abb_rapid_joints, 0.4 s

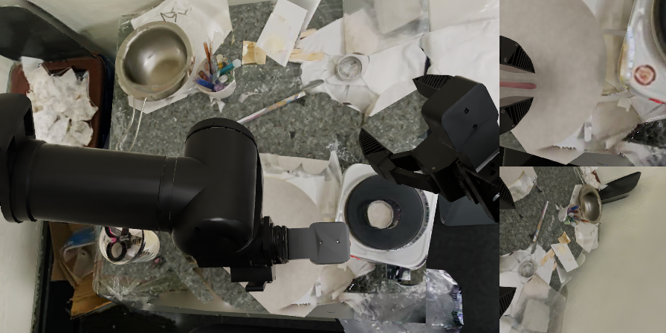R joints 10 -63 32 -115 -39 7 6, 378 -180 203, 60 60 -53, 71 -71 -1, 80. L joints -53 4 -107 -82 73 75 23, 211 7 20, 0 11 -99, -100 -8 -1, 27. Camera 150 -198 859, 23 26 -94, 6 -96 -26
T_ROB_R: MoveAbsJ [9.7,-63.3,31.6,-114.9,-39.4,7.3,5.5], vmax, fine, tool0;
T_ROB_R: g_MoveTo 79.7;
T_ROB_L: MoveAbsJ [-53.3,4.5,-106.7,-82.2,72.5,75.4,23.2], vmax, fine, tool0;
T_ROB_L: g_MoveTo 27.0;

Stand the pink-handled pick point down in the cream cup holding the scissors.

T_ROB_L: MoveAbsJ [-53.1,4.1,-107.3,-81.4,71.9,74.7,22.5], vmax, fine, tool0;
T_ROB_L: g_MoveTo 0.0;
